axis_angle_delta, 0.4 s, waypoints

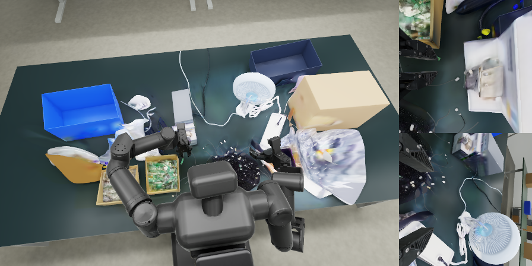R 369 -315 216, 77 25 -59, 30 -95 -2, 108. L 411 98 56, 1 -1 -100, 4 -100 1, 27. Camera -107 40 1351, 45 -3 -89, -11 -99 -2

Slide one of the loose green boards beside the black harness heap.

left position: -0.1 0.1 -1.9; rotation: 0.01 0.01 -1.00 28.3; gripper: 2.7
